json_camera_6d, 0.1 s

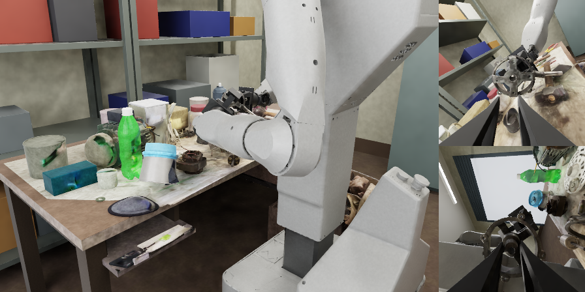R 55 -170 1343, -55 12 -83, -7 98 19, 26. L 21 -139 1276, 28 -39 88, 78 63 3, 27. Camera 463, 0 -95 -32
{"right": {"position": [0.055, -0.170, 1.343], "rotation": [-0.834, -0.165, 0.526, -0.072, 0.978, 0.194], "gripper": 0.026}, "left": {"position": [0.021, -0.139, 1.276], "rotation": [0.563, -0.673, -0.480, 0.777, 0.629, 0.028], "gripper": 0.027}}

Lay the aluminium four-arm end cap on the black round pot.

{"right": {"position": [0.055, -0.170, 1.343], "rotation": [-0.834, -0.164, 0.527, -0.071, 0.979, 0.191], "gripper": 0.000}, "left": {"position": [0.015, -0.128, 1.255], "rotation": [0.553, -0.710, -0.435, 0.782, 0.623, -0.023], "gripper": 0.028}}
